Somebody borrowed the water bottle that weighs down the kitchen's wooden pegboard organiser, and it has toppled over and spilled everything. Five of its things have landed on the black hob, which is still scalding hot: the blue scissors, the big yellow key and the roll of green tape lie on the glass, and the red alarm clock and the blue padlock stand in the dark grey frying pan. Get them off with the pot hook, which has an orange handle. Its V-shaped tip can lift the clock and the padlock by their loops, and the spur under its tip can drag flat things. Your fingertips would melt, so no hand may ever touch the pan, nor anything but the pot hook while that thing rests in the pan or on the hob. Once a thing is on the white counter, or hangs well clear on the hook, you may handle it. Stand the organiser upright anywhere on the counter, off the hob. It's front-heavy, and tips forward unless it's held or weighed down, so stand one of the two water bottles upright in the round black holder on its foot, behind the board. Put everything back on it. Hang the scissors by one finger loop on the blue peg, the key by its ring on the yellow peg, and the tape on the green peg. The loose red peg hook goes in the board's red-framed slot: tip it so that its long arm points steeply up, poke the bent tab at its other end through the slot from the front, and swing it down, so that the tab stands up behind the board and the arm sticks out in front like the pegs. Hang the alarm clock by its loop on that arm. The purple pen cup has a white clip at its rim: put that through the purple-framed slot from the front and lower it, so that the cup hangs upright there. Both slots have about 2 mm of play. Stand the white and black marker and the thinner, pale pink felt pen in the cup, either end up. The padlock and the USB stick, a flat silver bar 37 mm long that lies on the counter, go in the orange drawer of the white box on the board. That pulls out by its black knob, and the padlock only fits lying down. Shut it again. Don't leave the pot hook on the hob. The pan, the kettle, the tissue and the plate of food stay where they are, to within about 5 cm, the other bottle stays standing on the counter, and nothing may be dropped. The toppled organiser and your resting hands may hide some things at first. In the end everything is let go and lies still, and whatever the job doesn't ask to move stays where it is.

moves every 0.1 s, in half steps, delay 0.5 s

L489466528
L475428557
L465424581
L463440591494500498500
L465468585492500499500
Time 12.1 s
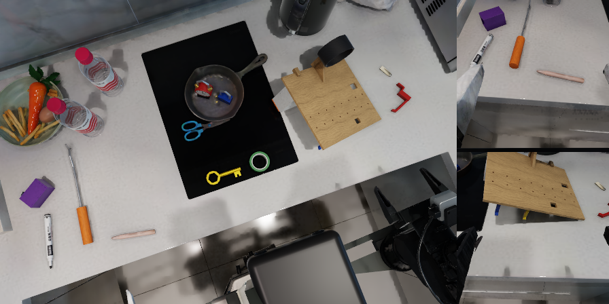C580 R593682267467532589594503534102 L438681206462532587592500540100

L468482578494500500500
L472490573494502498500
L481494546
L479504545
L476508557499502502500
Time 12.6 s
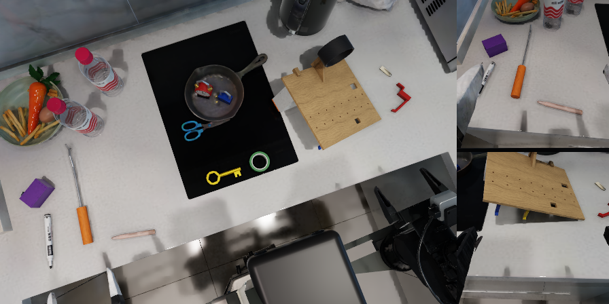C580 R593682267467532589594503534102 L431667220462531587592501540100

L473518567496504500500
L477538562494506498500
L480546559498508499500
L482558555496510500500
L487550531492506499500
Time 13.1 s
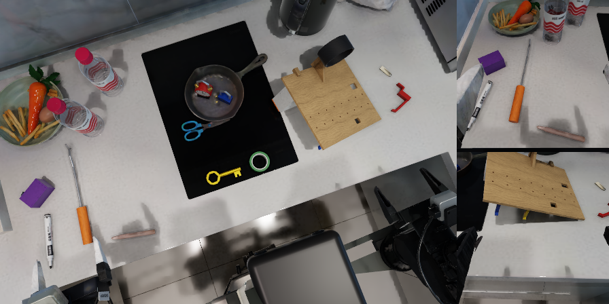C580 R593682267467532589594503534102 L425664235463533587592500539100

L486548533494506500500
L486546544497508501500
L482560553496510500500
L488548534494506498500
L486544535496506498500
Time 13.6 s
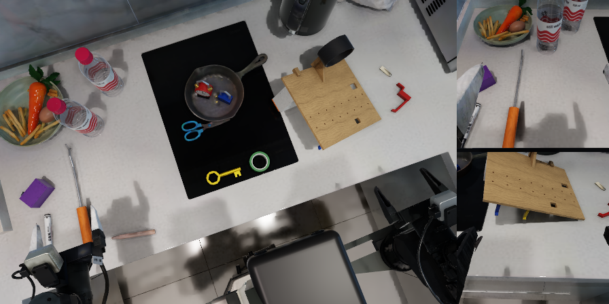C580 R593682267467532589594503534102 L421672249469533589594499534100

L485542546499510502500
L480554554499510502500
L485542537497506501500
L487540538497506501500
L485540548499510502500
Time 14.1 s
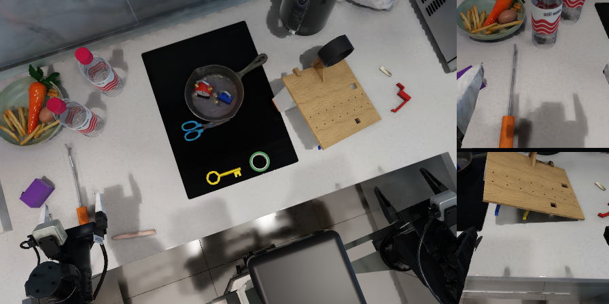C580 R593682267467532589594503534102 L418683258475536590596499527100

L482546553499510502500
L485536537
L490528530500506500500
L490524530502506501500
L488520530501504503500
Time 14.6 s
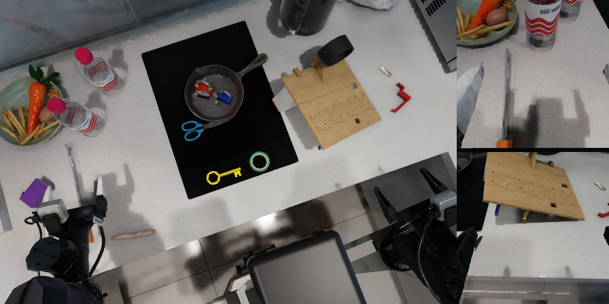C580 R593682267467532589594503534102 L416692268482536591598499520100

L491520522501504503500
L494512519
L493510517501504503500
L494506515
L494504515
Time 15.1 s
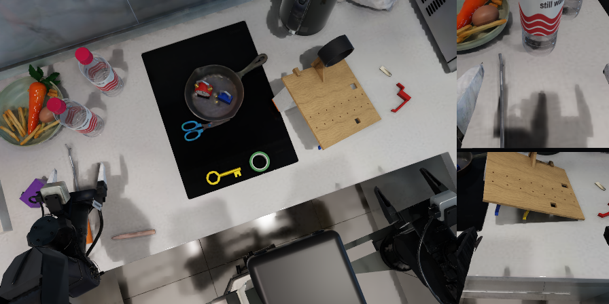C580 R593682267467532589594503534102 L413701277487537592599498515100

L495506513501504503500
L494506515
L494502510
L496498505
L498494504
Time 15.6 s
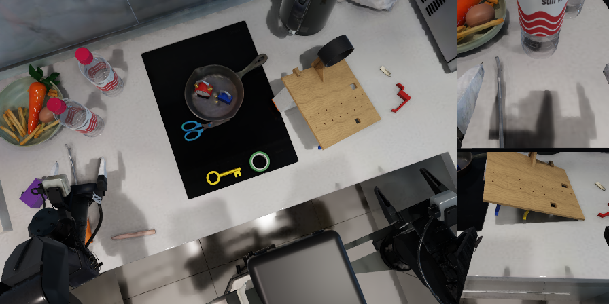C580 R593682267467532589594503534102 L412704281489537592599498513100

L497494503
L497494503
L498494504
L498494504
L499496502
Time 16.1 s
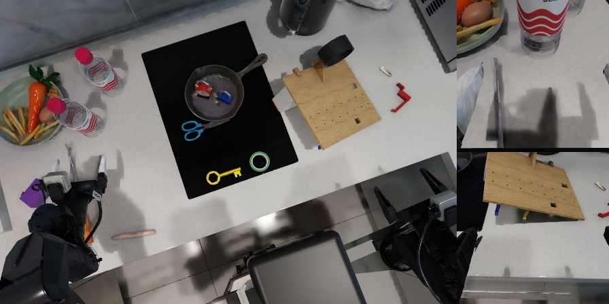C580 R593682267467532589594503534102 L411706282490537592599498511100

hold
hold
L497510529506500500500
L494520556513500501500
L496526552511500500500
L499530554511500500500
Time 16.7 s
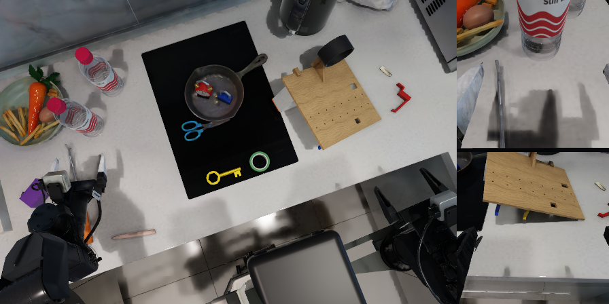C580 R593682267467532589594503534102 L411706283490536593599499511100

L495528559513500501500
L498524551513500501500
L500524541507500499500
L501518535
L502514533
L501510520
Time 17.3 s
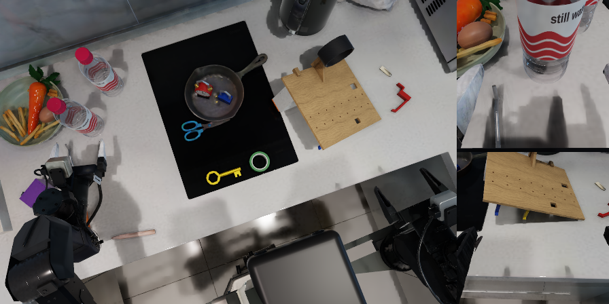C580 R593682267467532589594503534102 L409709294490528595599500511100

L501506518
L499506517
L501506518
L502506516
L502508516
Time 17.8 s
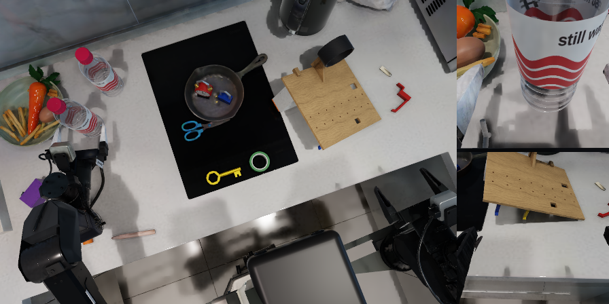C580 R593682267467532589594503534102 L408712304490523597599500510100

L502506516
L504506512
L502504505500500500460
L503504503500500500460
L502504501501500498460
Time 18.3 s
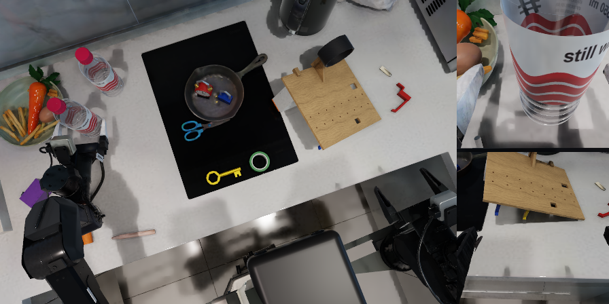C580 R593682267467532589594503534102 L408713308490523597599500510100

L502502501501498498460
L502504501500498500460
L500504500500498500460
L501504498498500499460
hold
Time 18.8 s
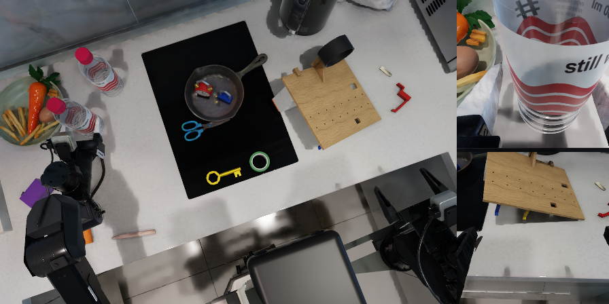C580 R593682267467532589594503534102 L408714309490523597599500510064

hold
hold
hold
R492460518491500496500 L502464490
R486422540482500492500 L505428478
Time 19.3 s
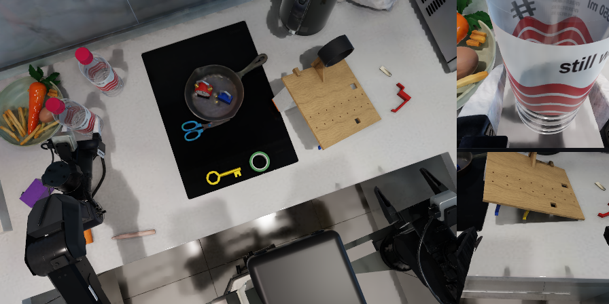C580 R593682267467532589594503534102 L408714310490523597599500511061

R482414553480500492500 L523426477504508502490
R481436553482498492500 L538426486511514505490
R478448549483498493500 L544430492515518506490
R483470530489498495500 L529446499513512505490
R487472538491502496500 L542454498513514505490
R482472549487500495500 L561460493511522505490
R474464563485500494500 L579462492512528503490
R490478541490502494500 L546462498514518503490
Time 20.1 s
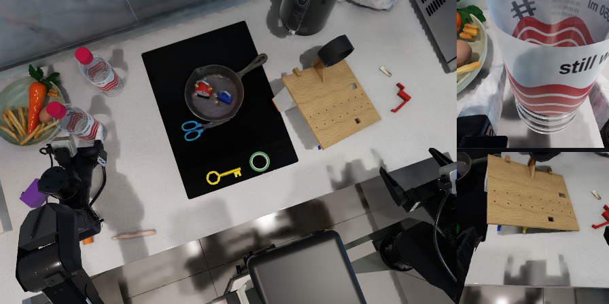C580 R589667276468545584594502534102 L413709304495530595600497506061

R479486541489498495500 L545462497513516505490
R478486554487500495500 L560464492511522505490
R467482569485498494500 L575464490512528503490
R482492544491500496500 L548464498512518503490
R475498520496492498500 L545466497511516505490
